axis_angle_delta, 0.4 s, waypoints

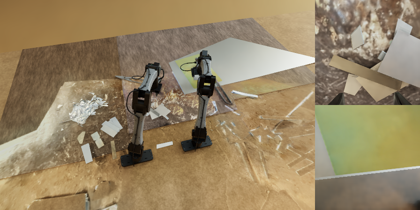R 518 -397 98, 35 -7 -93, -17 -99 1, 77. L 377 -4 138, 2 -1 -100, -48 -87 0, 38. Camera -450 184 1130, 58 -15 -80, -24 -97 0

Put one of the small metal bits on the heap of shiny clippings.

right position: 1.0 -1.4 -0.8; rotation: 0.65 -0.29 0.71 1.4; gripper: 7.2
left position: 1.1 0.4 -2.9; rotation: 0.16 0.35 0.92 5.6; gripper: 3.8
